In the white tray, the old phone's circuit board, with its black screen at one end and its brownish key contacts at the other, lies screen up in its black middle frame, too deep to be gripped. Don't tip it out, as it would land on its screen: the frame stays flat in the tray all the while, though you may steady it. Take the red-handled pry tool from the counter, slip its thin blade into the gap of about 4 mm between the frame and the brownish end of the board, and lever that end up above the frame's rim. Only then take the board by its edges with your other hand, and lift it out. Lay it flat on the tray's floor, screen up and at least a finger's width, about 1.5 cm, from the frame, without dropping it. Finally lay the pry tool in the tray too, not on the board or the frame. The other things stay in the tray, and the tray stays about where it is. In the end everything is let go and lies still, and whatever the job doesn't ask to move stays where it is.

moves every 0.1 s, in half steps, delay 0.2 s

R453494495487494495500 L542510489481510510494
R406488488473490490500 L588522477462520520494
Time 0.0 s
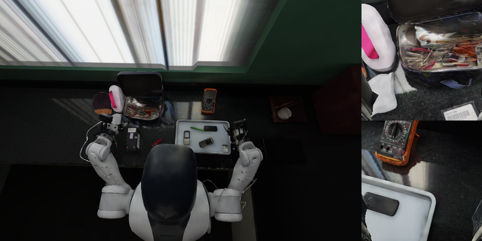C569 R578754348474529592596498528121e568775229 L404743352523525594597504475121e414772236

R375470487473484487500 L612512474459526525490
R378470486473484487500 L612512474458526527493e394458556
R380470487473484487500e574460586 L612512474458526527490e321404562
R379470489473484487500e646406591 L605522470456526531493
R382476486470484484500 L599530469455526533489
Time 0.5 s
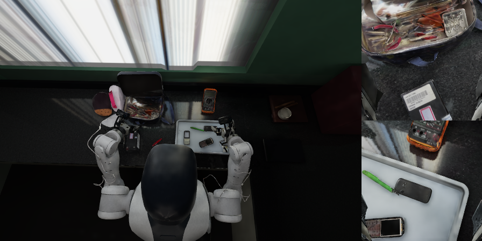C569 R555751344469553579593500536121e575771241 L426748346531559575591506458108e399764247

R392484485469484481500 L597526473456526531493e424322641
R395480488472486480500 L592520477458524532490e480328646
R396476491473486483500e521320634 L596518479457524533493e526328649
R436480497484492487500e503382583 L559510489473514524495e529382598
R481484506496498491500e500440538 L521500502490506515500e517434548
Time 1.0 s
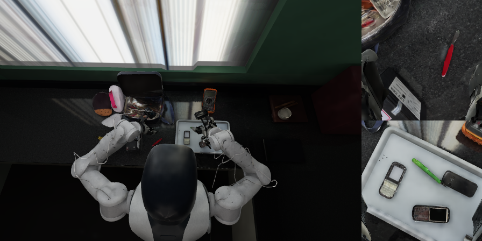C569 R525747339466575557588504547121e601741267 L453755338528588539577503437093e374730273

R498494504 L501496507
hold
hold
hold
hold
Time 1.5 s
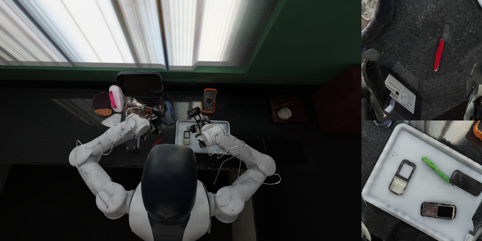C569 R520745339468579553587502549121e601728276 L458756338522593530574504433091e378716284

L501526489480486512479
L501550478462472525479
L498548483455470533466e566390567
L493536492456470535477
L490524501467462532474
L494520499473456524485
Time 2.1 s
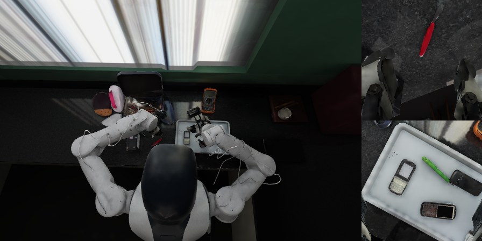C569 R520745339468579553587502549121e601728276 L459764333507599508583499444063e385704292

L495520497489448517491
L496520498502440513500e510486503
L500522491506438510500e521426495
L497520489506440510500
L487520495510432515500e577354485
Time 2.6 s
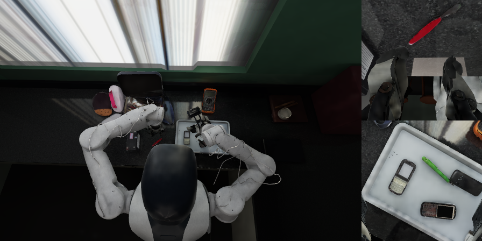C569 R520745339468579553587502549121e601728276 L459771332492599487599506489037e398691299

L478522499510418519500e587366479
L472524501511406522500e588386477
L468526501512398525500e579408479
L465528502513392526500e582418479
L463528496513388527500e593424475
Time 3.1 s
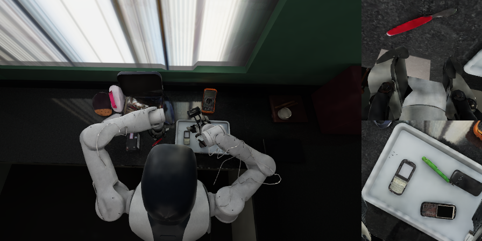C569 R520745339468579553587502549121e601728276 L462775328495599486596509527037e409673298

L462528495512386529500e601430473
L462524495512386529500e604440472
L461522497512386529500e582456479
L457520499516396518500e339626520
L469512494506424522500e259792529
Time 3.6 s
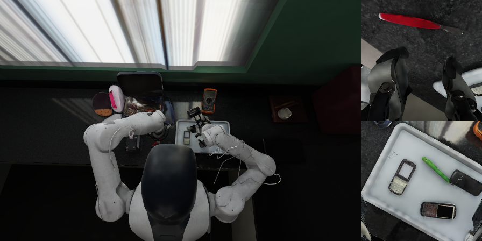C569 R520745339468579553587502549121e601728276 L462780326495599487564513576037e419665296

L480510478499416515500e276868515
L463498480498396517500e327810495
L426490494498376521500e368738474
L410496485493370521500e408668468
L432506470490382515500e447600471
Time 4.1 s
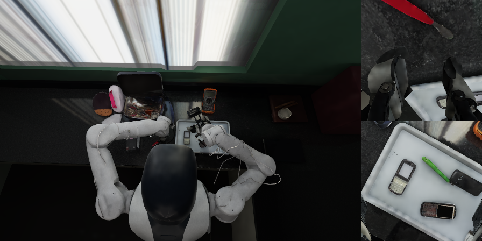C569 R520745339468579553587502549121e601728276 L467784327493600496529506595037e404690301

L479514471496416507500
L503512486503436506500
L502512492505440507500
L503508495504466505500
L502504496502492501500
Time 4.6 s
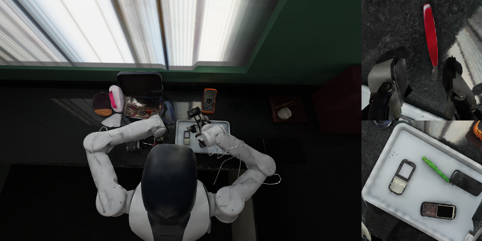C569 R520745339468579553587502549121e601728276 L458785322489599487446505584037e394709298

hold
hold
hold
hold
hold
hold
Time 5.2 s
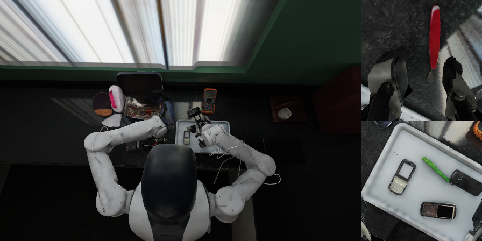C569 R520745339468579553587502549121e601728276 L458786322489599487439504579037e394710298

hold
R484512496495484493484 L496480503499530497500
R470524493489466487484 L494460503500560496500
R462530491485460485473 L493446505503570495500
R464528494486462483482e480472532 L491446504504570493500
R464528494486462483474e477466533 L486446504501570494500
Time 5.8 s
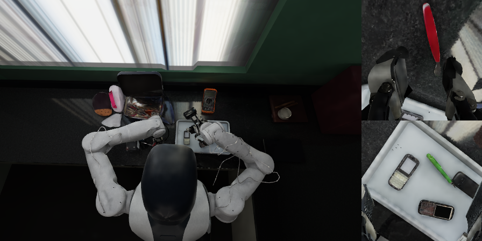C569 R516748338465583543578500563104e599727279 L457781322489599490464505593037e392707297

R464526494488462484482 L483444507501570494500
R463530493488462484473 L477448508502570496500
R459534491486462483482 L470452509501568498500
R456534492486462483473e457458542 L463458510503568504500
R455530491486460483482 L457462513505568507500e477432476
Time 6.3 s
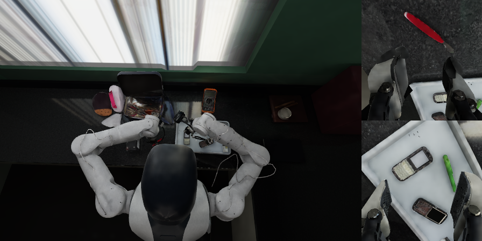C569 R508756336466592520551500586066e592721287 L453769324491600500529503596037e385699293

R452528492492460486482 L431462515507564513500e543228437
R469516494497478494490 L458476511507538508500
R471518491497476496494e478470515 L432472513508554514500e563272430
R458524489497464501500e473468517 L404464518511572517500e540318413
R447528489499456502500 L389458515510588519500e508370406
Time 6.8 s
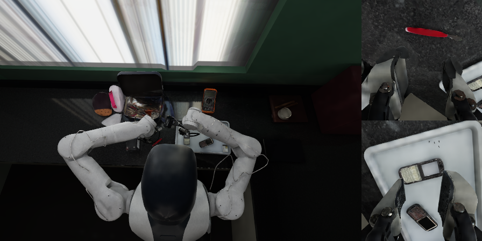C569 R499762334472596504525503597038e582716295 L450765326492599508566500575037e384681288

R437530486498456504500 L384458508512600520500e482406399
R430532482500458504500 L383462502514608521500e470426393
R427536479500458504500e443488521 L381466497522612519500e443450378
R427538479498456504500e438482519 L382470491528614515500e419480363
R433538484499456502500 L389476487532612513500e404512355
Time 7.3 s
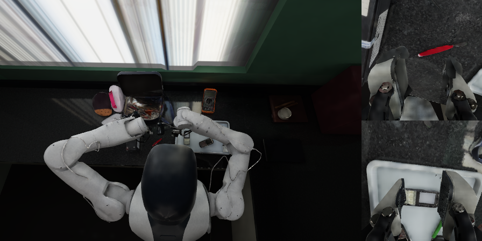C569 R483769330470595492484504599037e571714300 L440759333497596526594494534037e384660274

R431540485500456504500 L399484484535610507500e398540356
R436548484498460504500 L416490484538604502500e403564363
R442552485499464502500e427516504 L431496488536594497500e419576381
R448560488500466500500e419450506 L447498494533584493500e442570409
R452564488499464497500 L451494506531570489500
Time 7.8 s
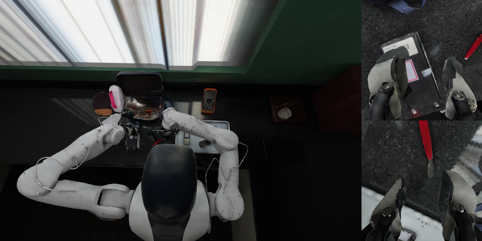C569 R467779327472594479447503585037e554713303 L423754334522586546591499459037e369663251

R484540505504478493500e397372488 L469492511518532492500
R506522519507486490500e434416487 L482496508504504497500
R519508528509494491500e473462492 L498496504
R512502516507498495500e502498501 L498496504
Re512512504
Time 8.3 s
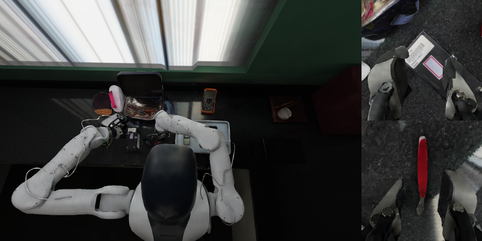C569 R458788325476593473433504574037e536696302 L416753334544577546568504427037e362672240

R497502494
R498502495
R500502496
hold
hold
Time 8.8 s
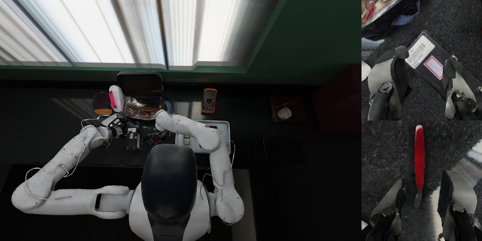C569 R459788326477594475433503574037e536696302 L416753334544577546568504427037e362672240

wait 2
R501506498
R503512499
R503514499
R503514499
R504516502499500502490
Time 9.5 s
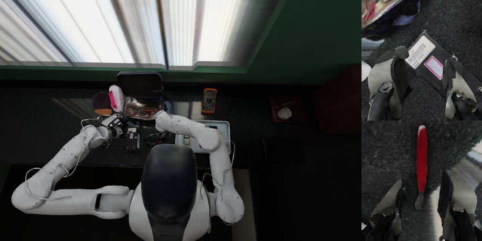C569 R460790325477594475432503573037e536697302 L416753334544577546569504427037e362672240

R504516500499500502490
R502512501498502499494e490494497
R499510502e486490497
R502508505
R502508505
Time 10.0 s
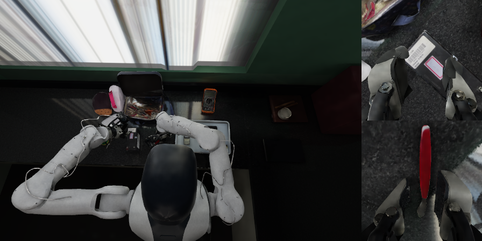C569 R460793325477594474432504573028e536698302 L416753334544577546569504427037e362672240

R500506504
R501508503
R499506502
R499506502
R498506504
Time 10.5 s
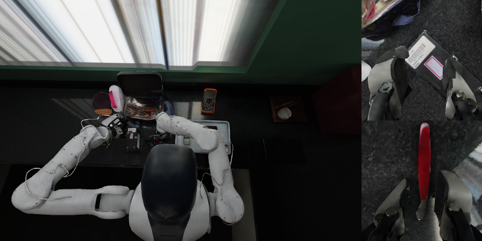C569 R460795325478594474432504573028e534699302 L416753334544577546569504427037e362672240

R499506502
R499506502e492492498
R499506502e492490498
R500500500
hold
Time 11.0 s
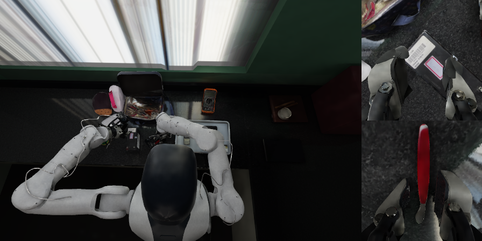C569 R460796325477594474432504573028e534699302 L416753334544577546569504427037e362672240

hold
hold
R500502500500500500472
R499502502500500500472
R500500500500500500483
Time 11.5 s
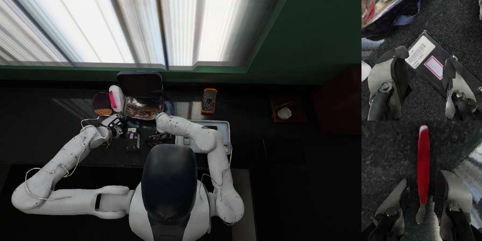C569 R460796325477594474432504574023e533698302 L416753334544577546569504427037e362672240

R500500500499500502490
R500500500499500502490
R500500500500500500490
hold
hold
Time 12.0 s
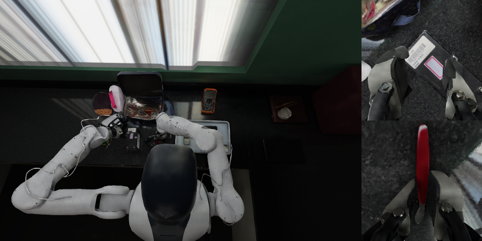C569 R460796325477594474432504573011e533698302 L416753334544577546569504427037e362672240

R504472500
R509442500
R542428507496506507490 L532504495506504494500
R573434508491512516490 L565506490508506489500
R599442510488518518490 L618514475511514479500
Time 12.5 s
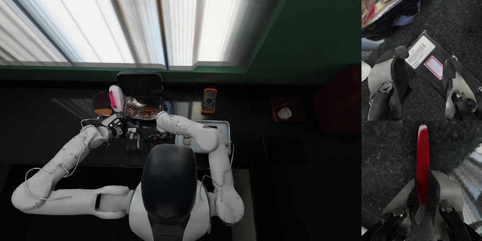C569 R462790324476593473432504574011e537694301 L417753334544577547568505427037e361674240

R605446507488518518490 L650516470516520475500
R608456506488518518490 L673520462517522468500e489564553
R609462504488518518490 L679518460516522466500e522494603
R612470504489518521490 L687528453517526468500e550466648
R614478505489518524490 L709534445518530467500e573486680
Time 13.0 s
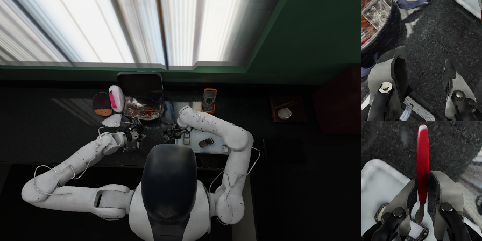C569 R486778325458585468443503582011e567687298 L445754331563559550561503421037e359686247

R614482505488520523490 L711536439516530466500e586522685
R618486505490520519490 L698534437514528466500e593556669
R574492506494514511490 L643528450508522477500
R526496503498506504490e497474494 L593520471506514485500
R497494501e479474505 L545508488504506493500
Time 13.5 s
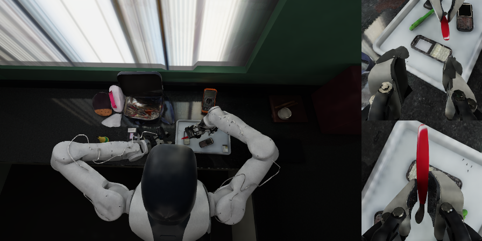C569 R513774326439573469456502590011e590686288 L487759322584533544545504411037e374686280

L515506492
hold
hold
hold
hold
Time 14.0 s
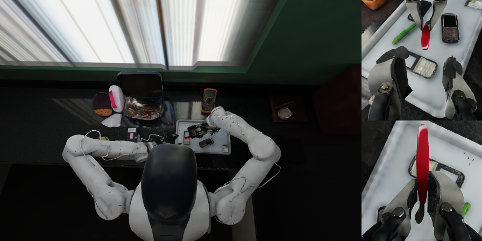C569 R514773326438572469457502590011e589684287 L495761319587528541542504409037e381692289

L519510510500500496500
L533520518501500494500
L533526518501502494500
L520516509
L519512508501500498492
L520508509501500498492
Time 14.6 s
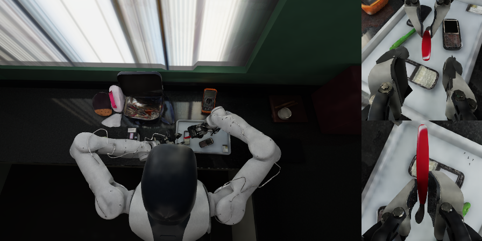C569 R514773326438572469457502590011e589683287 L501764322588525541541503409037e386696293

L519508508500500500495
L515506506
L513506505
L508506502e502514501
L507506504500500500495e502514501
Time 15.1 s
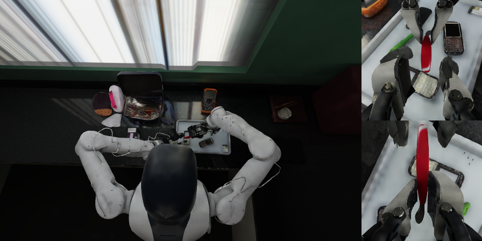C569 R514773326438572469457502590011e589683287 L505766324588524541541503409029e390698296

L511504506498498499495
L511504506
L506502501500500500476
L502502501500500500476
L500502500500500500487
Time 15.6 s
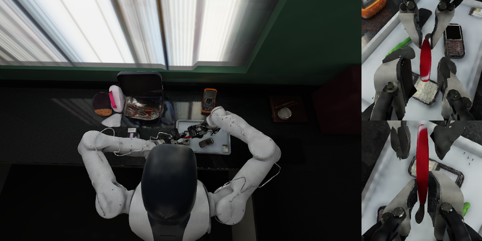C569 R514773326438572469457502590011e589683287 L507767325588524541542503409019e391701297

L500502500500500500490
L500502500500500500490
L500502500500500500490
R500500500500500500518
R500500500500500500518
R500500500500500500515
hold
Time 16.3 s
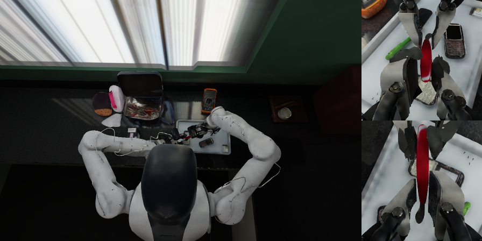C569 R514773326438572469457502590013e589683287 L507767325588524541542503409011e391701297

hold
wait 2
R525490504502500496500 L494496494497500510490
R549482511506500494500 L490494490492500519490
R580496512512502491500 L499486488488500526490
R601516507514502487500e537486461 L514486487487500532490
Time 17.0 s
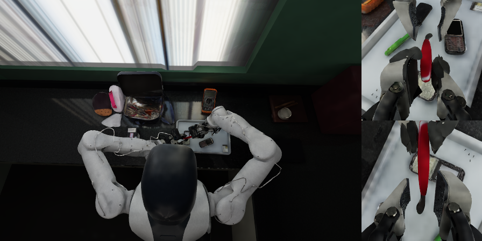C569 R516773326439573469457502590027e590683287 L507768325587527541542503409011e391700297

R602524501514502487500e532484463 L534480480488502535490
R596524500514502487500 L543482475488504535490
R594524499514502487500 L545482476489504533490e557462517
R593526500514502487500 L540484481489502533490e560468515
R590530498514502487500e518490471 L538484484487502532490
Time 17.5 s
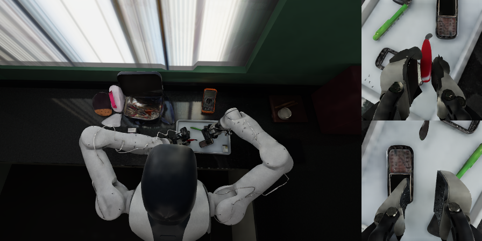C569 R541776329448583480457494590027e599680277 L512768320572560535541503409011e400686299

R588534498513502489500e513488475 L536484488486502534490
R552548492507500490483 L535484490488500535490
R513560489503502495483 L535484490489502533490
R496540486499500497488 L523488495495502518490
R497516489e493500508 L512490504
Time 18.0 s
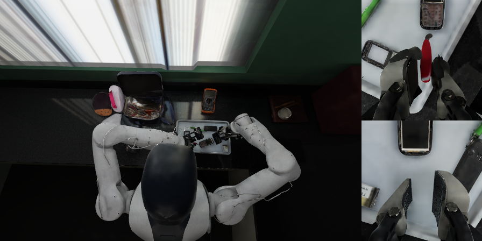C569 R560785330456589491457488590018e604680271 L520767315549584524539503408011e417678302

R499504497
hold
hold
hold
hold
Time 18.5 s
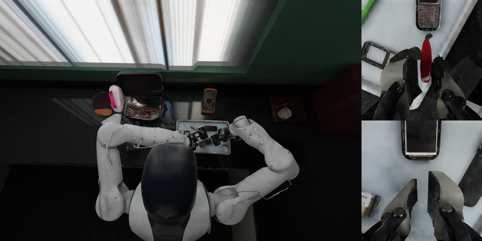C569 R559789328457590490457489590011e603681272 L522765315545586523539504408011e423676302

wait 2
R493508496 L505502503
R488516493 L508506507
R488520489500502500500 L509508505
R490514493 L506508501
R494512494e485492515 L508508502
R496514498e482490517 L508510502
R500516496 L508512502
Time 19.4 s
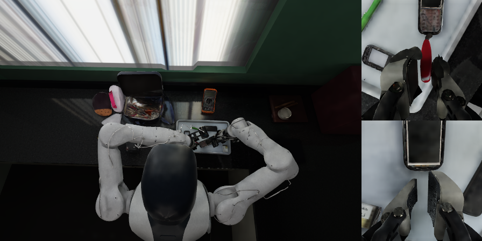C569 R557792327456590491458489590011e603682273 L524766316545586523539504408011e424676302

R499510497 L505508498
R498508499 L505508498
R498508499 L504510500
R500506500 L503508499
L501504498
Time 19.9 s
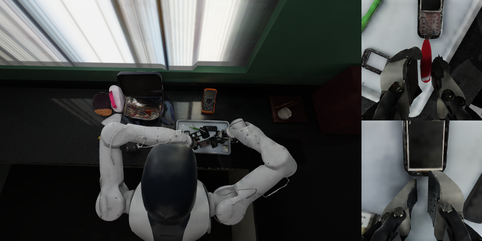C569 R556794326456590491458489590011e600681275 L525767317545586523539504408011e426677303

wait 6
L497504496
L493508492
L492508493
L492506498
L493504501
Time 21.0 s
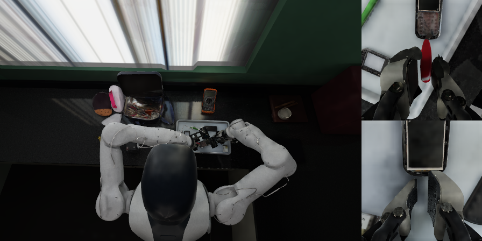C569 R556795326457590491458489590011e600681276 L525769316546586523538504408011e426678303

L492506498
L494506499
L496508500
L499508502
L499508502
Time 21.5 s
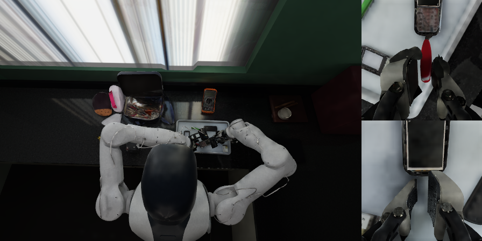C569 R556795326457590491458489590011e600681276 L523770315546586523538504408011e425679303

L501508503
L501508503
L500500500
L500500500
hold
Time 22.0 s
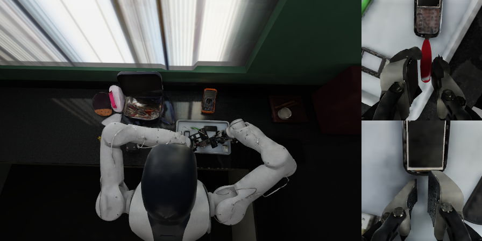C569 R556795326457590491458489590011e600681276 L524772315546586523538504408011e425680303

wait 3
L491504500505504487490
L482508499509508475490
L475514496511504472490
L478514490512500470490
L480516487510500469490
L479518489508500468490
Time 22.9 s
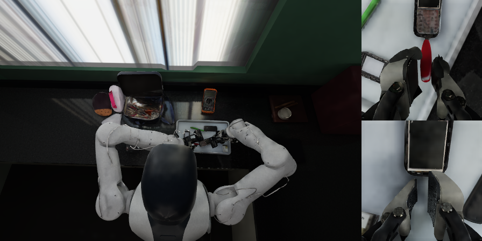C569 R556795327457590491458489590011e600681276 L521773316560575528536505407011e416684303

L478522490510498469490e442564494
L478524490509498471490e447568492
L482526488508500468490
L482528490509500466490
L483534493508498468490
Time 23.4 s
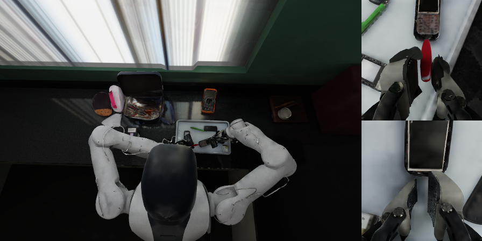C569 R556795326457590491458489590011e600681276 L517776314579551534537505407011e404698302

L486530497508498473490
L489522499505498482490
L491514500506498485490
L493506501509500480490
L493502501505500482490e484540484
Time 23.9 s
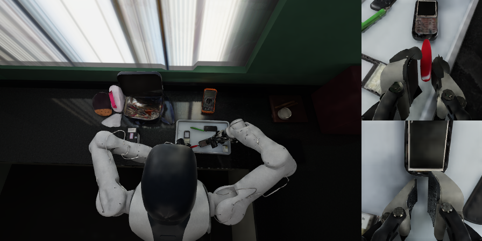C569 R556795326457590491458489590011e600681276 L514781312588527538538504408011e398712300

L495496502503498486490e485530485
L498484504504498488490
L500484504504498493490
L500488504
L501494503
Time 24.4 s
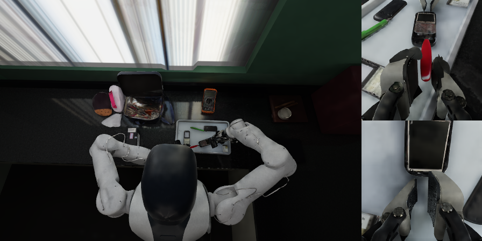C569 R556795326457590491458489590011e600681276 L513781311591515538538503408011e396719297

hold
L499496502
L499496502
L499496502
hold
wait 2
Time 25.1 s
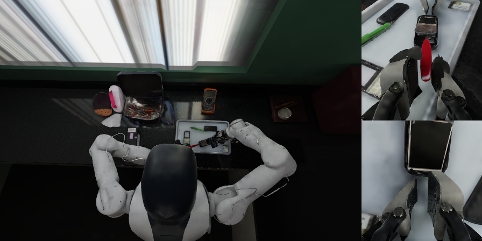C569 R556795326457590491458489590011e600681276 L513779312591513539539503408011e396719297

hold
R500488500497500501505
R503474499497500501505
R500466504496504498540
R494468503493506496538
R463482489488506493535e464468521
R436494479486506492516e449468531
R429508475488504493500
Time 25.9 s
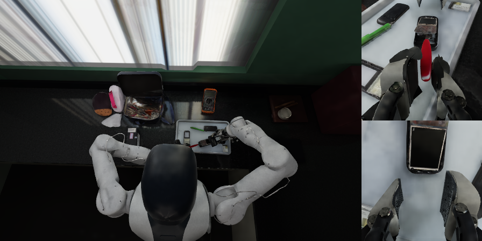C569 R554789325457589487461495592048e599678276 L513779312591513539539503408011e396719297

R436516479491502495500
R459516487496500498495
R480512491500498500495
R495508497501500498492
R496504498501500498495e482490508
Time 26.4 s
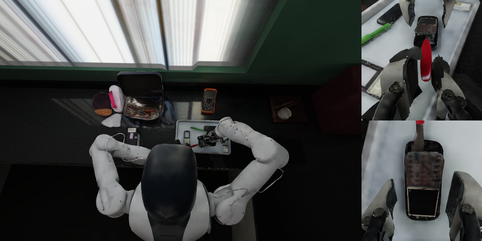C569 R540791321460590481464503593057e589674282 L513779312591513539539503408011e396719297

R499502502500500500476e480488507
R504500502500500500478
R504500505501500498485
R504500505501500498491
R503500504500500500491
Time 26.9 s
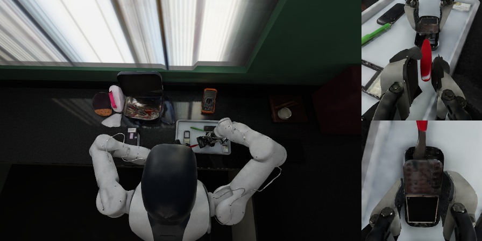C569 R539792320460590481464503593039e587673284 L513779312591513539539503408011e396719297

R501500503500500500491
hold
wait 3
R500492500
R500484500
R499472502
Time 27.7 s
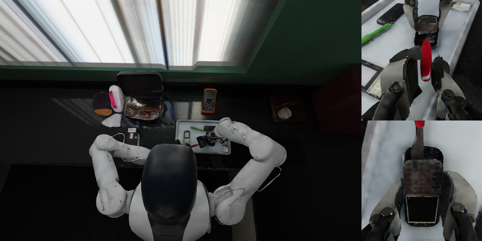C569 R540792321460590481464503593039e587673283 L513779312591513539539503408011e396719297

R498464499
R513466505505486498490 L505498516498504504490
R527470510507472495490e491478491 L510496533498508508490
R548482521514454492490e488488501 L510492549500508509490
R565492526518440487490 L513492548500508509490
